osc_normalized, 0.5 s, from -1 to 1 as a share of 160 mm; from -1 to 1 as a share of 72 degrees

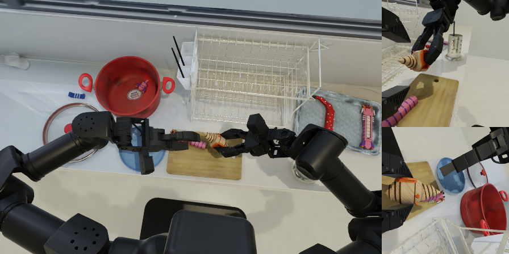R 366 -46 143, 2 74 -68, 94 -25 -24, 50. L 347 50 180, 19 -86 -47, -16 44 -88, 84. Camera 147 35 1019, 29 4 -96, 13 -99 0

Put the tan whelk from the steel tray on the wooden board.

[-0.004, 0.040, -0.019, 0.000, -0.011, 0.019, 0.89, 0.006, -0.046, -0.026, -0.003, 0.005, 0.006, -0.57]
